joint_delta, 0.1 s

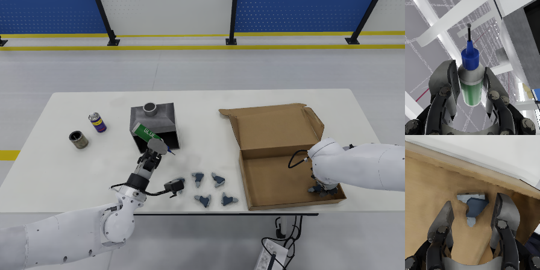R joints 14 -57 -58 -79 124 39 -27, 459 -376 31, 14 -32 -94, -91 -40 0, 55. L joints 26 -40 20 -95 155 19 -60, 517 175 211, 92 -35 15, 32 48 -82, 34. Camera 145 25 774, 58 2 -81, 1 -100 -2

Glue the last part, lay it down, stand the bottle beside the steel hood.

R492490492510504489508501 L500500500500500500500466
